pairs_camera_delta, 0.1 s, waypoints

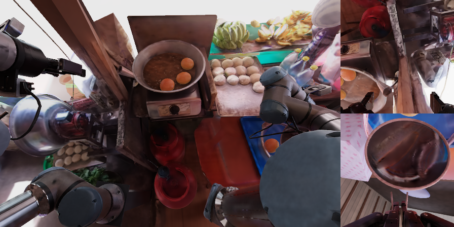R 593 47 576, 79 58 22, 34 -70 63, 6. L -314 -128 462, 13 -3 99, -99 -7 13, 88. Camera 759, -5 -47 -88

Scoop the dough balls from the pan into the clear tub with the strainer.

R: position x=+1 y=-11 z=-22 rotation rx=+3.9 ry=-8.2 rz=+4.1 grip=-6
